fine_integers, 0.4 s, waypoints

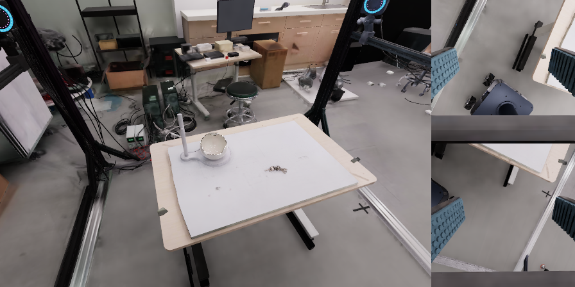R 357 -494 473, 32 -1 -95, 60 -77 21, 84. L 350 496 466, 30 -1 -95, 62 -76 20, 84. Base. Camera 105 1 753, 75 -1 -66, -2 -100 0
35725,-49412,47306,28101,10117,4614,8440,35046,49601,46636,28085,10397,4195,8440,0,0,0

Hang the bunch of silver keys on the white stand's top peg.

35724,-49412,47306,28103,10131,4628,8440,35046,49602,46635,28084,10398,4195,8440,917,-477,404
